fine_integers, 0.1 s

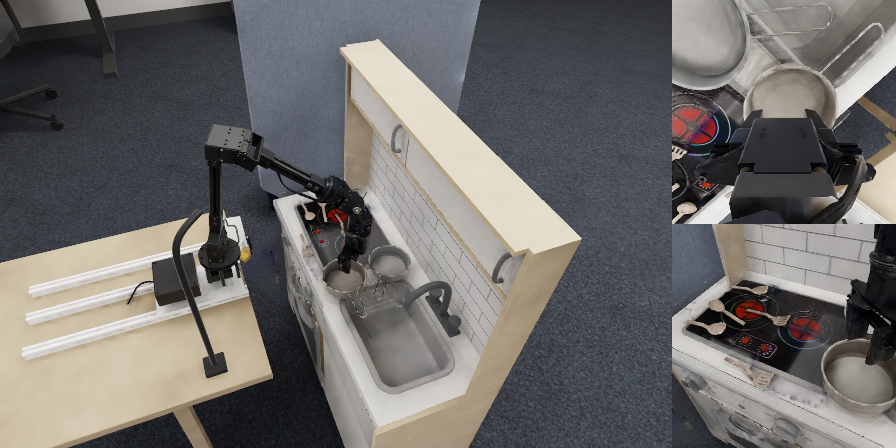R 266 -106 69, -9 -4 -100, -70 -71 9, 41. Camera 11 -735 864, 24 67 -71, 94 -34 0
26614,-10617,6851,28395,-11696,-1113,4149

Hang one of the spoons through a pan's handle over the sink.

26926,-7910,6850,29308,-8874,-1286,4210
